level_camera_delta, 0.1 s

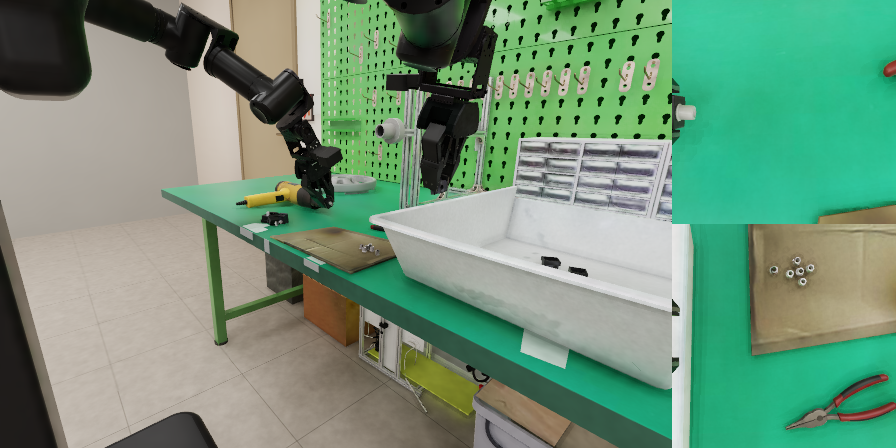R 185 95 633, -4 97 23, 76 -12 64, 26. L -28 207 981, 35 89 28, -71 45 -54, 24. Camera 255, 0 27 96, 100 0 0

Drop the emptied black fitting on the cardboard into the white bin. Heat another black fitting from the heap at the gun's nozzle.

R552497465501501500474 L509509518504504500476
